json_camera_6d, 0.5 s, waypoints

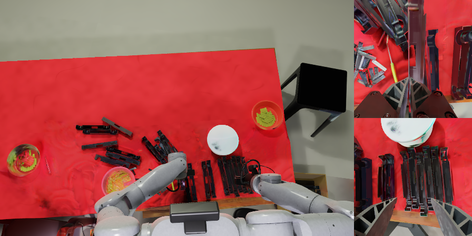R 302 286 1345, -24 9 97, 97 1 24, 50. L 16 295 1404, 4 38 92, 100 -5 -3, 2. Camera 1524, -1 -34 -94
{"right": {"position": [0.302, 0.286, 1.345], "rotation": [-0.009, -0.996, 0.086, 0.971, 0.011, 0.237], "gripper": 0.050}, "left": {"position": [0.016, 0.295, 1.404], "rotation": [-0.037, -0.923, 0.383, 0.998, -0.051, -0.026], "gripper": 0.002}}

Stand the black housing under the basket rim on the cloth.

{"right": {"position": [0.302, 0.286, 1.345], "rotation": [-0.010, -0.996, 0.086, 0.971, 0.011, 0.237], "gripper": 0.050}, "left": {"position": [0.114, 0.333, 1.400], "rotation": [-0.125, -0.922, 0.367, 0.992, -0.125, 0.025], "gripper": 0.000}}
